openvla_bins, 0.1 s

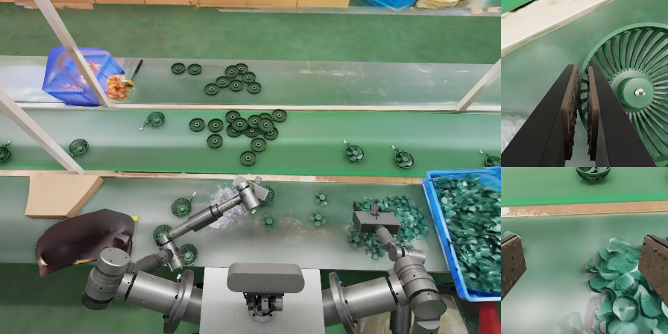R 476 161 1266, 2 -41 91, 100 5 1, 78. L 31 101 1383, 20 11 97, 88 42 -22, 5. Camera 1315, 1 -47 -88

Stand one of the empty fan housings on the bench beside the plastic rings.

128 128 128 128 128 128 254 127 129 130 128 128 128 5
